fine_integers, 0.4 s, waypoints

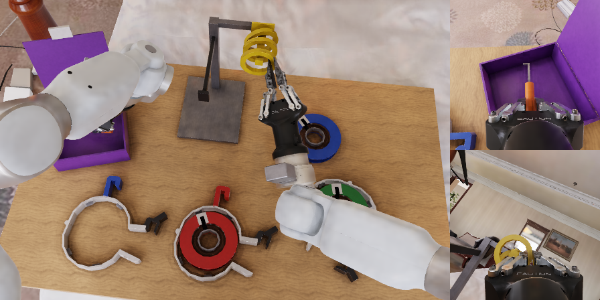R 698 -34 364, 90 32 29, 15 -86 49, 11. L 606 357 146, -3 51 -86, 100 5 -1, 17. Camera 151 -32 1072, 44 7 -90, 17 -99 0
69823,-3357,36414,16166,7645,23876,1056,60596,35690,14596,-18695,-19545,-5063,1680

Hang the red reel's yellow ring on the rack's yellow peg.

72337,-3187,36062,16181,7726,23761,0,60720,35660,12603,-18704,-19563,-5058,0
